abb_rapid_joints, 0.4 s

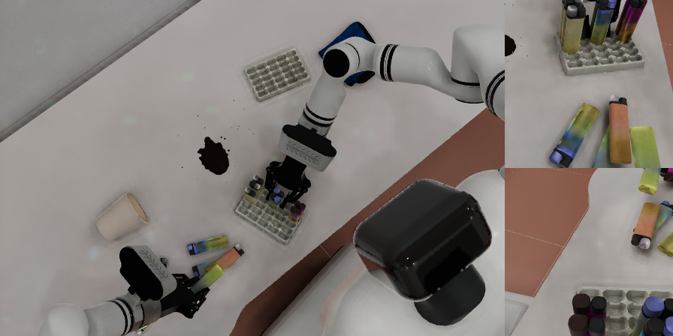R joints 38 106 -125 -47 95 64 -102, 262 -35 21, -16 62 -76, 97 25 0, 26. L joints -27 -82 129 58 72 70 -85, 240 198 63, -16 -56 -81, -99 4 16, 21. Camera 117 178 1203, 18 -18 -97, -70 -71 0
T_ROB_R: MoveAbsJ [38.4,106.4,-125.3,-46.6,94.9,64.4,-101.8], vmax, fine, tool0;
T_ROB_R: g_MoveTo 25.8;
T_ROB_L: MoveAbsJ [-26.5,-82.0,129.0,58.2,71.7,69.8,-84.8], vmax, fine, tool0;
T_ROB_L: g_MoveTo 21.5;

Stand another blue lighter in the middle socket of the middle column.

T_ROB_R: g_MoveTo 26.5;
T_ROB_L: MoveAbsJ [-23.7,-77.7,133.9,68.8,63.7,60.0,-121.8], vmax, fine, tool0;
T_ROB_L: g_MoveTo 0.0;
